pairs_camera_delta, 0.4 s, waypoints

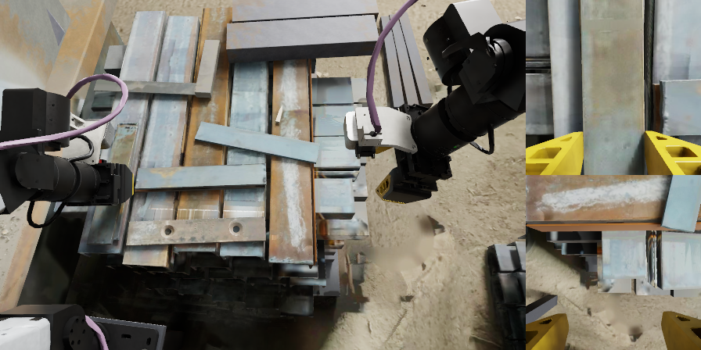R 170 -10 494, -36 40 84, 2 -90 43, 61. L -257 18 580, 6 9 99, 100 -3 -6, 39. Camera 554, -5 -41 -91

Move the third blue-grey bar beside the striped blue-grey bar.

R: position x=+0 y=-1 z=+1 rotation rx=-0.4 ry=+0.1 rz=+0.3 grip=+1 | L: position x=-3 y=-11 z=+11 rotation rx=+4.1 ry=-0.9 rz=-0.5 grip=-39
